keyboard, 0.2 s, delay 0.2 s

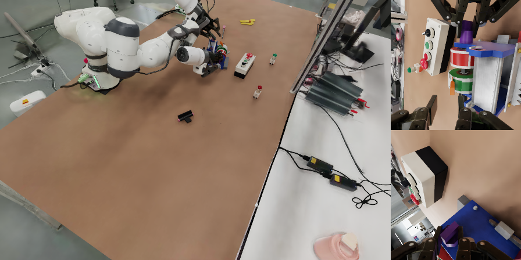R 199 778 1117, 63 48 60, -66 74 10, 26. L 173 687 1223, 69 72 4, -72 69 12, 32. Camera 863, 5 80 60, 100 -6 0

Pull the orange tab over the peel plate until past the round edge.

R> x26 L> x1
